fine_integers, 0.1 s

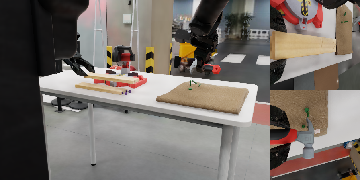R 513 -409 131, 76 14 -63, 65 -24 72, 37. L 346 130 68, 2 -82 -58, -100 -3 0, 61. Camera -664 -673 349, 85 46 -27, 47 -88 0
51269,-40852,13131,19296,16104,10335,3664,34553,13001,6815,16750,-16270,8646,6085

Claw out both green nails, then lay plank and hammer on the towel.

51020,-41772,13830,20276,16364,10015,0,34312,9146,6824,16690,-16214,8698,2012
